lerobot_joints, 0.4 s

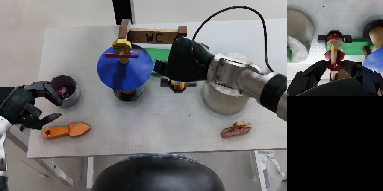R joints -82 -51 95 14 -42 -8 -25, 382 -54 149, 51 0 -86, 2 100 1, 28, tips -14 67 131, -15 104 129, -50 44 61. L joints -6 42 11 10 -5 4 -34, 291 218 119, 2 -96 -27, 100 2 0, 20, tips 26 72 120, 29 98 125, 53 42 46. Camera -8 5 766, 46 3 -89, 1 -100 -3
{"right_j1.pos": -82.4, "right_j2.pos": -50.5, "right_j3.pos": 94.7, "right_j4.pos": 14.2, "right_j5.pos": -41.5, "right_j6.pos": -7.7, "right_j7.pos": -24.7, "right_grip.pos": 30, "right_thumb_x.pos": -14.3, "right_thumb_y.pos": 67.4, "right_thumb_z.pos": 131.4, "right_index_x.pos": -14.8, "right_index_y.pos": 104.1, "right_index_z.pos": 128.7, "right_middle_x.pos": -50.0, "right_middle_y.pos": 43.9, "right_middle_z.pos": 61.3, "left_j1.pos": -6.1, "left_j2.pos": 41.8, "left_j3.pos": 10.5, "left_j4.pos": 10.1, "left_j5.pos": -4.8, "left_j6.pos": 3.8, "left_j7.pos": -33.6, "left_grip.pos": 21, "left_thumb_x.pos": 25.6, "left_thumb_y.pos": 72.3, "left_thumb_z.pos": 120.3, "left_index_x.pos": 29.1, "left_index_y.pos": 98.2, "left_index_z.pos": 125.3, "left_middle_x.pos": 52.8, "left_middle_y.pos": 41.5, "left_middle_z.pos": 46.1}

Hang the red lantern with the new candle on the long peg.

{"right_j1.pos": -83.9, "right_j2.pos": -44.6, "right_j3.pos": 95.0, "right_j4.pos": 28.4, "right_j5.pos": -40.8, "right_j6.pos": -14.7, "right_j7.pos": -29.3, "right_grip.pos": 0, "right_thumb_x.pos": -14.2, "right_thumb_y.pos": 67.8, "right_thumb_z.pos": 131.3, "right_index_x.pos": -14.9, "right_index_y.pos": 104.6, "right_index_z.pos": 128.8, "right_middle_x.pos": -50.0, "right_middle_y.pos": 43.9, "right_middle_z.pos": 61.2, "left_j1.pos": -6.1, "left_j2.pos": 41.8, "left_j3.pos": 10.5, "left_j4.pos": 10.1, "left_j5.pos": -4.8, "left_j6.pos": 3.8, "left_j7.pos": -33.6, "left_grip.pos": 27, "left_thumb_x.pos": 25.4, "left_thumb_y.pos": 73.0, "left_thumb_z.pos": 120.1, "left_index_x.pos": 29.0, "left_index_y.pos": 97.7, "left_index_z.pos": 125.2, "left_middle_x.pos": 52.8, "left_middle_y.pos": 41.5, "left_middle_z.pos": 46.1}
